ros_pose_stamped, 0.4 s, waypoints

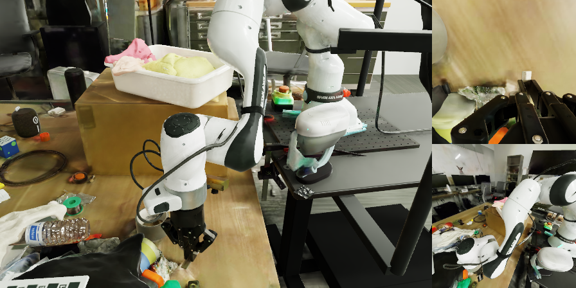R 485 469 39, -1 0 -100, -85 52 1, 14. Camera 496 1032 659, -11 -86 -50, -99 13 0
pose: {position: {x: 0.4847, y: 0.4689, z: 0.0387}, orientation: {x: 0.490, y: -0.872, z: -0.001, w: 0.007}}
gripper: {position: 0.0140}

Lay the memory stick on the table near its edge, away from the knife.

pose: {position: {x: 0.4454, y: 0.3793, z: 0.0537}, orientation: {x: 0.295, y: -0.952, z: 0.076, w: 0.003}}
gripper: {position: 0.0000}
